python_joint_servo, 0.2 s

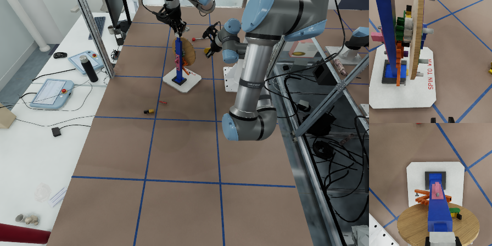R joints 40 -9 83 -140 117 0, 462 37 388, -13 -18 -98, 80 -60 1, 32. L joints -13 -109 -135 -101 -85 -46, 268 78 272, 26 -46 -85, -62 -75 22, 18. Camera 383 1114 1006, 2 -57 -82, -100 -4 0
right.servo_j([0.693, -0.162, 1.441, -2.446, 2.040, 0.007])
right.gripper.move(0.032)
left.servo_j([-0.219, -1.904, -2.354, -1.765, -1.488, -0.804])
left.gripper.move(0.018)

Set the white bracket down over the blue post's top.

right.servo_j([0.688, -0.165, 1.440, -2.448, 2.032, -0.002])
right.gripper.move(0.000)
